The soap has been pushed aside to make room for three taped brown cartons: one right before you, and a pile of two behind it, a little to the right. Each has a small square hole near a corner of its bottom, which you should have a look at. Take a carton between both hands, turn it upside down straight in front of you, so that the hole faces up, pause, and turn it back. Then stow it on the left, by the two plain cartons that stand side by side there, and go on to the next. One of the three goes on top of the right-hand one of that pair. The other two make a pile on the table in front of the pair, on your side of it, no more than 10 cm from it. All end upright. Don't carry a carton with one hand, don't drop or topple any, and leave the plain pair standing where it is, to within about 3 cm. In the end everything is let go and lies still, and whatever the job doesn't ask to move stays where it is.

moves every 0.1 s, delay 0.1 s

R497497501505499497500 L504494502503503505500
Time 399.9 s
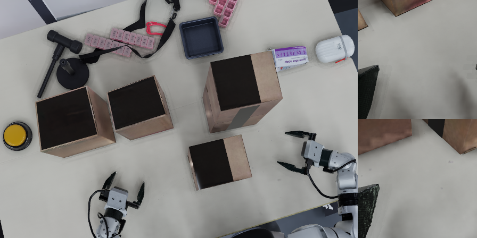C582 R575875282412540526529502596082e613846224 L467878262530543585594500466082e480850186

R495493502510498494500 L507487503506505510500
R492490502515497491500 L511483504509508515500
R491489502518497489500 L512482504510508518500
R491489502520497488500 L513483503511507520500
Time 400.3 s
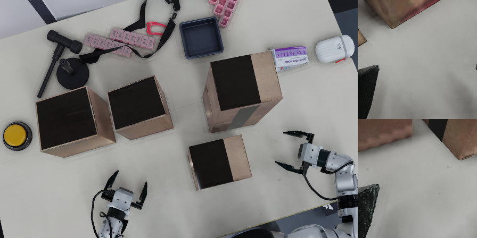C582 R573874282414543529527489596082e613845223 L469875262531542586591512461082e481850184

R491489502521498488500 L513484502511507521500
R491489501522499489500 L514485502512506521500
R490488500523500490500 L515486502513506520500
R490488500523500491500 L515487502514505519500
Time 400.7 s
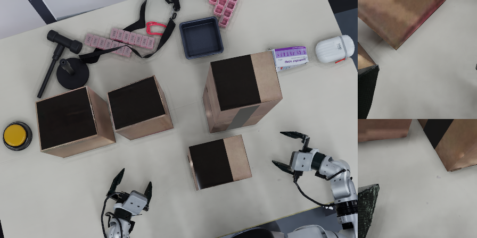C582 R570871282420546538522464591082e614845219 L474870263527538588582539458082e482850181

R491488499523500491500 L515487501514505519500
R492489498524500492500 L515488500514505519500
R492490497524500492500 L516488499515505519500
R491490496524499493500 L516489499515506518500
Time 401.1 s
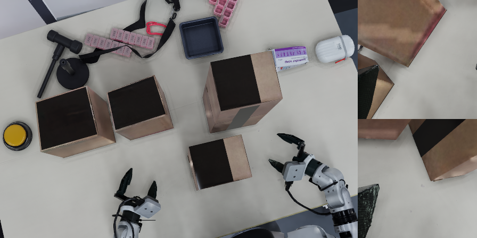C582 R568868282425542551518439577082e612846214 L478866263524530592568563462082e485850178

R491490495523498493500 L517489498515506518500
R491491494523496494500 L517490497515507517500
R491492493523495495500 L517492496515508517500
R493493492523494496500 L517492496515509516500
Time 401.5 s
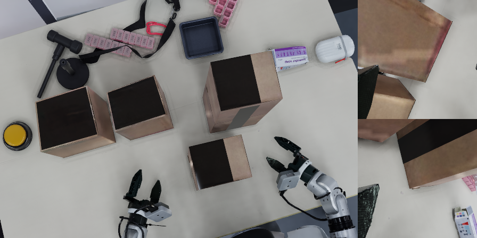C582 R565865281426531560512418557082e610847210 L483863262525519595550582471082e487851177

R495495492522494496500 L515495495515509515500
R495495491521492496500 L515494495515510514500
R494496490521490497500 L515494494515512514500
R495495490519488498500 L515495494514513513500
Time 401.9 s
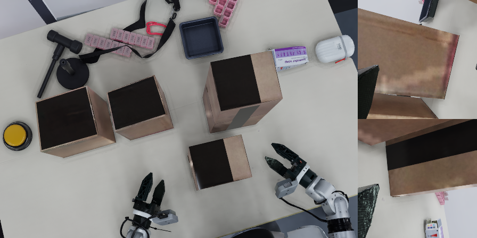C582 R563862279422517560505406533082e608849209 L488860261533507594530594482082e487852178

R495497489518487499500 L515497493513514513500
R496497488515486499500 L514498492511515512500
R497498488513486499500 L514499491509516511500
R498500491507490499500 L509500494505511506500
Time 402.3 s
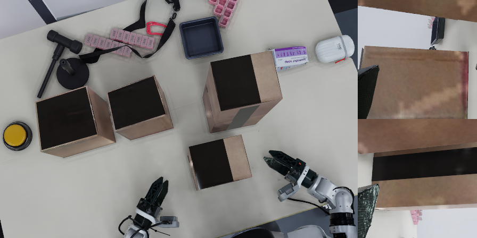C582 R562860276414506550500401512082e608850212 L493859259548500588512599494082e485852181

R499501492504491500500 L508500495503509504500
R499500492504492501500 L507499495503508503500
R499500492504491500500 L508499495504509504500
R499500493503492500500 L509501495503509503500
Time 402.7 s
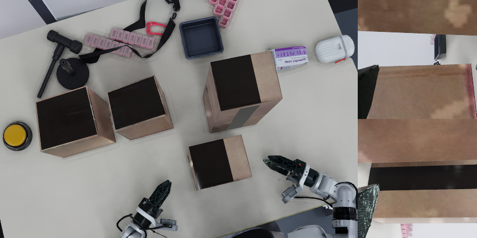C582 R561860274409502540499400504082e609850216 L496859258558499581504600498082e483851183

R499500493502493500500 L508501495502508503500
R499501493501493500500 L509501494501508502500
R499501495500495500500 L506501496501506501500
R499500497 L504500498500503500500
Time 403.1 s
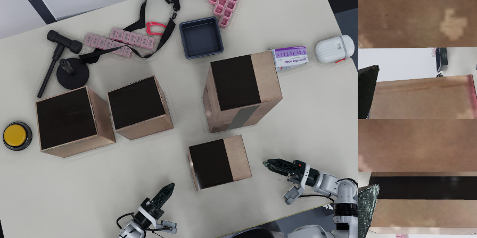C582 R561860272405502532499400501082e609849218 L499859256566500575500600500082e481851185

hold
hold
L501497499
L500498499
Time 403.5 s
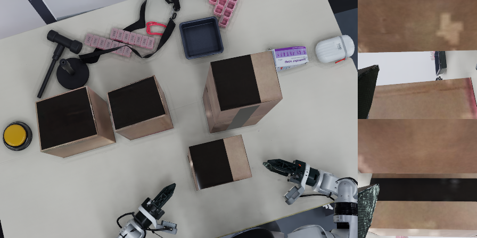C582 R561860271405502531498400501082e610849219 L500860256567501574499600500082e481851185

hold
hold
hold
hold
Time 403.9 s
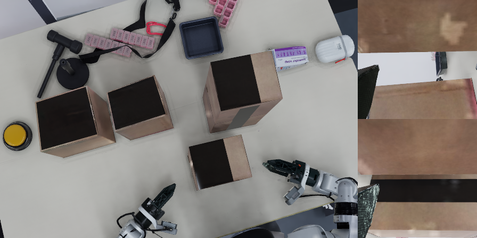C582 R560860271405502531499400502082e610849219 L500859256567500574500600500082e481851186

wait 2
R493500504500498500500 L504500507500502500500
R487500507500496500500 L509500513500504500500
R480500509500495500500 L516501518500505500500
R476502508499495500500 L521502518499505499500
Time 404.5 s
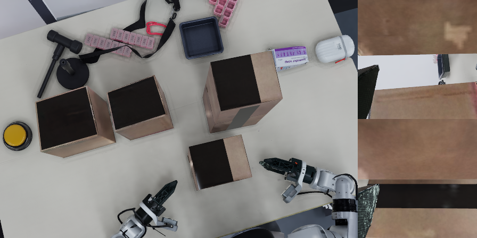C582 R557860272404501527499400501082e609850222 L502859259570500572500600501082e481851188

R475502507499496501500 L521502517499504500500
R476502506 L519501516
R479501504 L518501513
R481500503500500500500 L517500510
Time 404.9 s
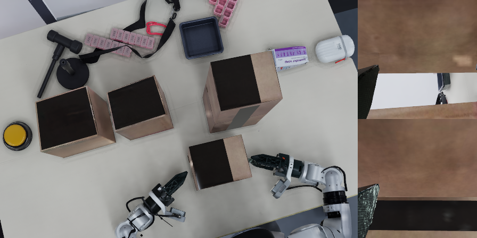C582 R549860274403502522499400502082e606852226 L508859264573500569500600499082e482853194

R485498496 L516498502
R489497491 L515497496
R491496488 L515496492
R490496486 L517495491501503500500
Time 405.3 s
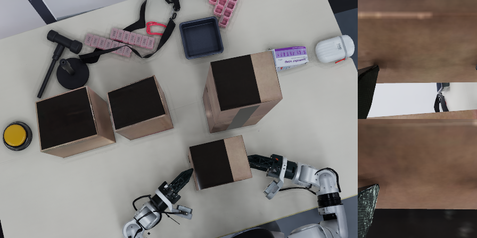C582 R545861273403503524498400502082e604854224 L512860266571501571500600499082e484855193

R491493489501497501500 L515492492502504500500
R492489492501496502500 L514489494502505499500
R493485492501495502500 L514484494502506499500
R493482492501495501500 L513481494502507499500
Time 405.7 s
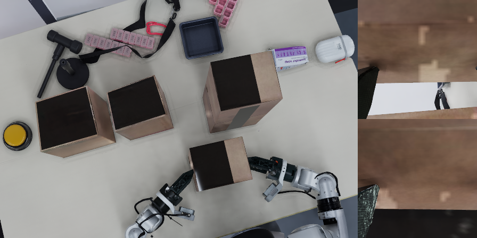C582 R545859272404503527498400502082e605853222 L512858265568501573500600499082e485855191

R493480489495491500500 L512480490495510497500
R493481486488487499500 L511481487489512496500
R493480483483485500500 L510479485485515493500
R494479483481485501500 L510477484484517492500
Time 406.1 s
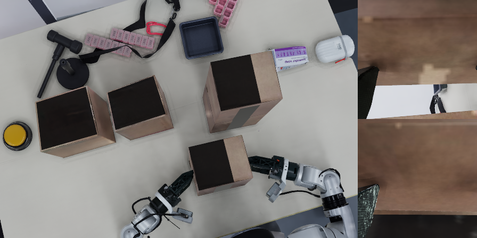C582 R545854271402508519494401511082e609849225 L512853263573507568501599489082e480851191

R494478483481484502500 L509477484485518490500
R494480483482483503500 L508479484485517488500
R495483483482483504500 L507483483486517487500
R497486484482483504500 L508485481487519487500
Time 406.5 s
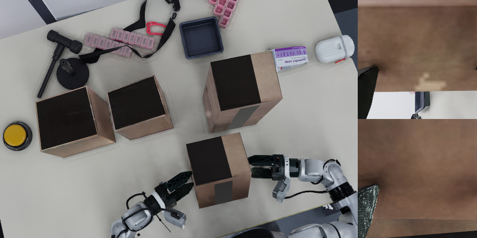C582 R544848267401511501490406532082e615841232 L512848260583512554508594468082e472842193

R498490484482484504500 L508489482488518486500
R498494485482484505500 L508492482488517486500
R498497488480486504500 L508496485486515486500
R498498490480488503500 L507496488485513486500
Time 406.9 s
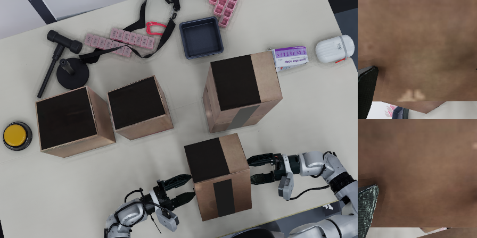C582 R544846263402507482485415551082e615836239 L512846255592507538514585449082e468837198

R498498493472493499500 L507497492476509485500
R498498495465496495500 L507497494468505486500
R497497497456499491500 L506496497458503485500
R496497498451500490500 L506496499453502485500
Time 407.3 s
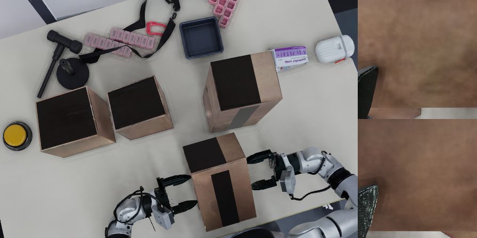C582 R545846261404504474477439576082e615831243 L513846253595502530522561424082e466832200

R496497499448500489500 L506496500451502484500
R496497499448500489500 L506496499450501484500
R496496499448500489500 L506495499450501483500
R496496499448500489500 L506495499450501483500
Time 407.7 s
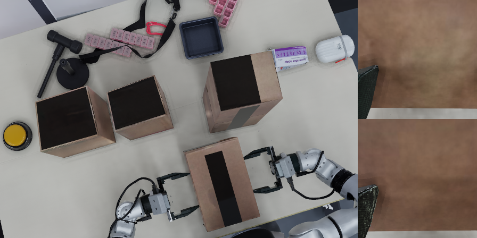C582 R545847261404504473473499596082e617823244 L513846253596503529529502404082e464825199

R496496499449500489500 L506495500450502483500
R496496499449500489500 L506495499450502484500
R496496499451500490500 L507495499453502485500
R497497498453499490500 L507495498455502485500
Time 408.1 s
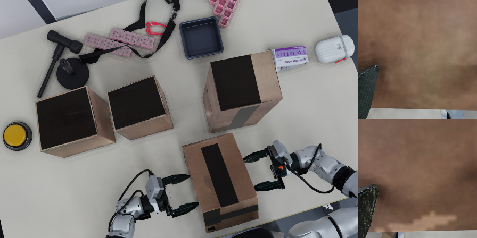C582 R545846261404503474480559578082e616819246 L512846253596503529525441423082e464821200

R497500502464498491500 L507498502465504489500
R497503505473496492500 L507500506473505492500
R497506507479494493500 L506503507479506495500
R498506506482494493500 L506503506482507496500
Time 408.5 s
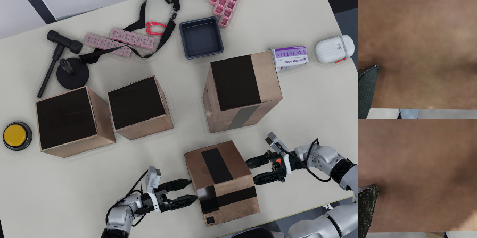C582 R545847262404502471489588545082e614819249 L513847254596504527516412456082e464820204

R498504504487495495500 L506501505487506497500
R498504503486495495500 L506500504486506496500e505513515
R497504502483495495500e488516510 L506500503484506495500e506515516
R497503501481495495500e488517509 L505500503482506494500
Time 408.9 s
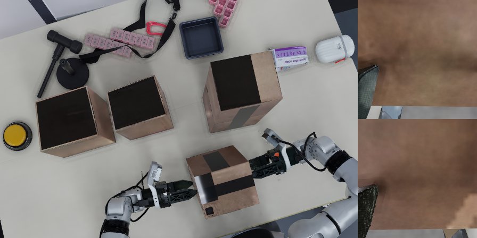C582 R545849263406504466495597525082e611822252 L513850254598505521510403476082e465823209

R497502500481496495500 L505498501482505494500
R497499501489497497500 L505496501490504495500
R497498501496498499500 L506495501496503497500
R496497501 L505493503501502498500
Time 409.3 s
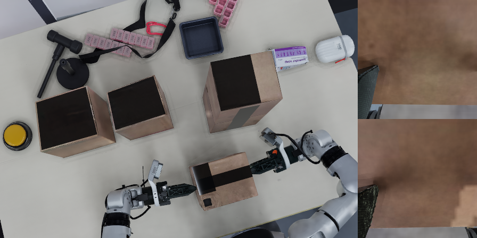C582 R546851263407502463501600505082e608826254 L513852254598503517504400496082e466826213

R495496502 L505493503503502498500
R495496502 L505493504503502498500
R495496502 L505493504503502498500
R495497501 L505493503503502498500
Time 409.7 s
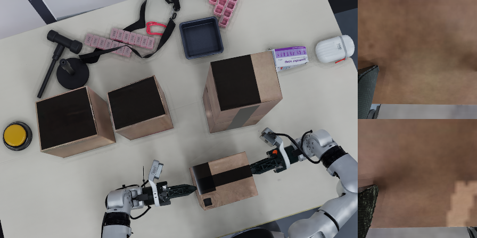C582 R546851263407502462501600504082e608826255 L514852254599503517504400497082e466826213

R495496501 L505493503503502499500
R495496501 L505493503503502499500
R495496501 L505493503503502499500
R495497501 L505493503504502498500
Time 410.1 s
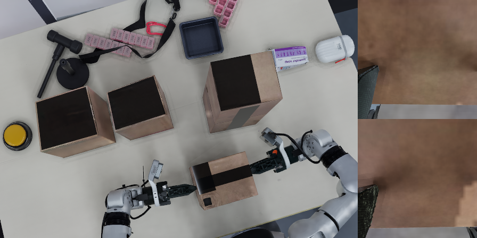C582 R546851263407502463501600504082e608826255 L514852254598503517503400498082e466826213

R496497501 L505493503504502498500
R496496501 L505493503504502499500
R495497501 L505493503503502499500
R496497501 L505493503503502499500
R496497501 L505493503503502499500
R487495500508497503500 L497492499510497500500
R478494498514495505500 L488491494516492502500
R469491496518493508500 L482487490521489503500
R466488496519494509500 L480484490522488504500
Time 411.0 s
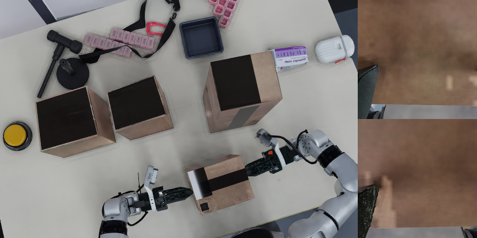C582 R542851262409503459499599511082e607827255 L510852251597504525507401491082e465824207

R465486496519494510500 L480482490523488504500
R466485496519495510500e484518506 L480482490523488504500e500483467
R469485498520496512500e484519504 L483482493524490505500e502484473
R474485500520496513500 L487482496525491507500
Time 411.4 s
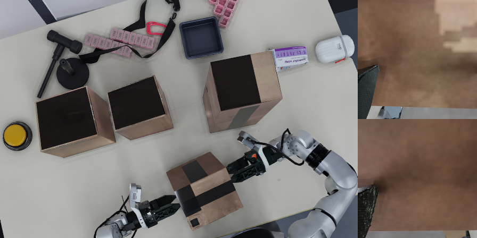C582 R531849259411502454488595529082e603831257 L501850245590504543516405474082e464817194

R483488502531497517500 L494483502535496514500
R490491501539498521500 L500487504543500518500
R494493500547499525500 L503490504549503523500
R495494500550499526500 L504491503552503525500
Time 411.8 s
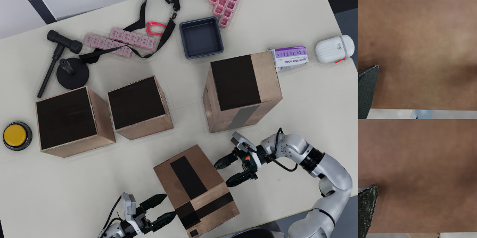C582 R527847260412501453470576557082e601836256 L497847244586503551535424445082e465814188

R495493500552499527500 L504492502553503526500
R495492500553499527500 L504492502553503527500
R494492500553499527500 L503493502552503527500e503526492
R494493499553499527500e488522490 L504494501551503527500e504530493
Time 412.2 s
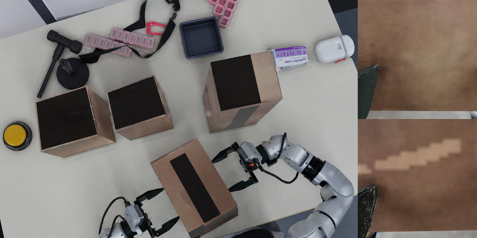C582 R527848260412501453454523586082e603840252 L498847244586500551550479416082e465819186

R494493499552499528500e484523491 L503494502551502528500
R495493499552499528500 L503493502552502529500
R495493499549498526500 L503494501549502526500
R495494498546498525500 L503495500546502525500
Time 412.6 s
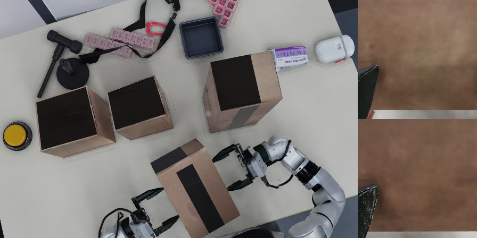C582 R527847260412502453457458580082e599847248 L498846245586500550545543422082e467828185

R488490501537500516500 L497491503533497522500
R481485506529503508500 L490486507522492520500
R473478509522506502500 L484479511514488518500
R469475511519509500500 L480476514511486517500
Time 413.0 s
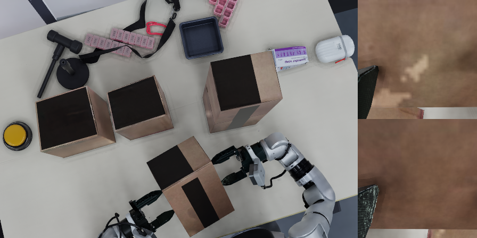C582 R524845262410507456467424556082e594849250 L495844246582505557534576445082e469832183

R465475511518512499500 L478476516509485517500e501489489
R463476510518514499500 L477476516509485516500
R462480507518515501500 L476479515510486517500
R461483503518515502500 L476483513511486517500
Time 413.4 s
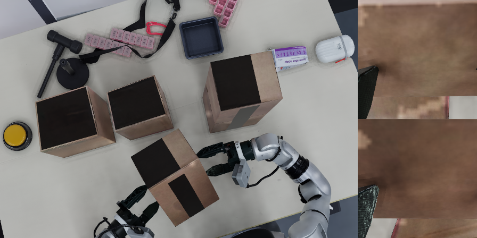C582 R514839268405519475471415545082e591847253 L485839251566516573529585456082e469829179

R460490498518513504500 L476491511512486516500
R459495495518512505500 L477496509513487516500
R458502491518509507500 L478504507513487516500
R456506486518506508500 L477508506513487515500
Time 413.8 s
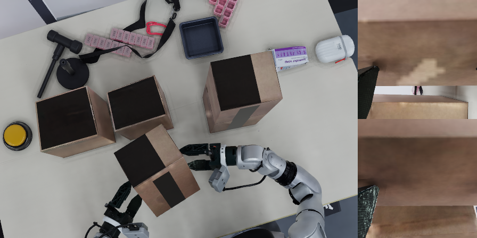C582 R502841273402522500479409535082e585849253 L474839255545519587522592468082e472832177

R468502484514500507500 L489504503510494511500
R468504481513498507500 L492507502510495511500
R465508479514497508500 L490511501512494511500
R469506478511495507500 L493509501510495509500
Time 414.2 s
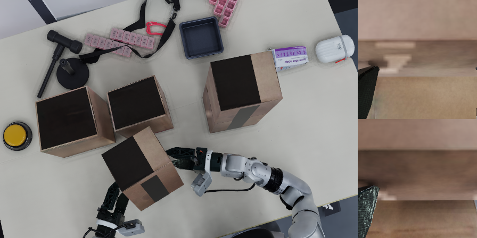C582 R493846273402517513486404523082e579852251 L464845256527516595515597479082e475840177

R468507477512493508500 L495511500510496510500
R467508476513492508500 L495512500511495510500
R470506475512492507500 L497510500510496508500
R473503474511490507500 L501508500509497508500
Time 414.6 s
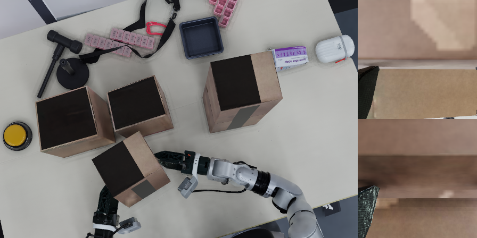C582 R486853273402510517492401513082e574853249 L457852255510509599509599490082e481848180

R474502474511489507500 L502507500509497508500
R475502475510489506500 L503507501509497507500
R478500475508490505500 L506505502507500506500
R483499475506490503500 L509504504505503504500
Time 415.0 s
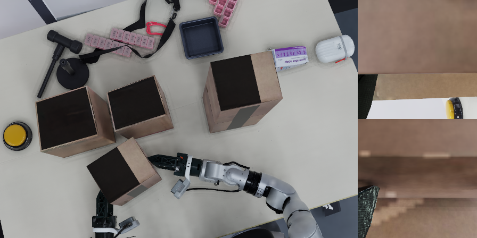C582 R481857273401504516497400503082e569853249 L453856253498501600502600499082e485852181

R485498475504490503500 L512504505503505502500
R487498475503490502500 L514505505502506501500
R487497476503491502500 L514504505502507500500
R487497476503491502500 L514504506502507500500
